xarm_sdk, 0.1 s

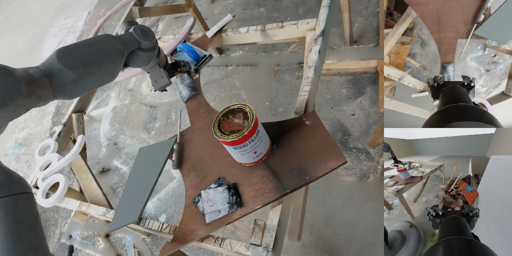R 301 -564 144, 70 39 -59, 48 -88 -1, 101. L 619 529 68, 29 35 -89, -76 65 1, 89. Camera 207 -182 706, 30 63 -71, 47 -75 -46
right.set_servo_cartesian([301.4, -563.8, 143.7, -178.9, -53.7, 27.9])
right.set_gripper_position(850)
left.set_servo_cartesian([618.8, 529.1, 67.9, 179.6, 26.9, -130.7])
left.set_gripper_position(750)

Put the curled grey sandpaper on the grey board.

left.set_servo_cartesian([627.8, 528.9, 70.0, 179.8, 27.3, -130.1])
left.set_gripper_position(740)
